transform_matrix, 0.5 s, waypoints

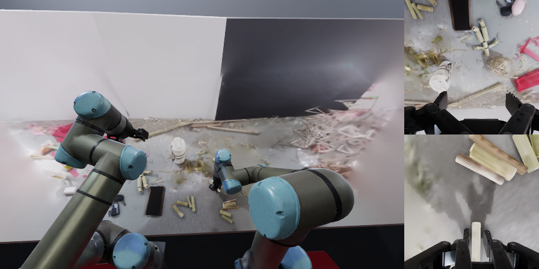R 369 -42 16, 0 0 -100, -71 71 0, 24. L 370 352 417, 46 1 -89, 1 100 2, 88. Camera -123 58 962, 70 1 -71, 4 -100 3
right matrix: -0.709 -0.706 -0.005 0.369 -0.706 0.709 -0.002 -0.042 0.005 0.002 -1.000 0.016; gripper: 0.024
left matrix: -0.890 0.010 0.457 0.370 0.017 1.000 0.012 0.352 -0.457 0.018 -0.890 0.417; gripper: 0.088

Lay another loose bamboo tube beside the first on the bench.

right matrix: -0.669 -0.743 -0.006 0.337 -0.743 0.669 -0.002 -0.055 0.005 0.003 -1.000 0.048
